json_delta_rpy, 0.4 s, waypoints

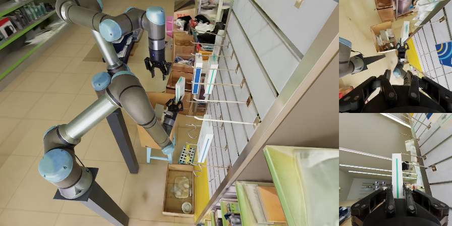R 484 341 1189, 30 83 47, 94 -34 0, 30. L 372 192 1465, 0 0 -100, 94 -34 0, 60. Camera 477 -543 2009, -4 66 -75, 100 7 0

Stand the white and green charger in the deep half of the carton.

{"right": {"position": {"x": -65.2, "y": -120.4, "z": 57.4}, "rotation": {"roll": 0.1, "pitch": -0.1, "yaw": -0.1}, "grip": 0.00}, "left": {"grip": 0.68}}
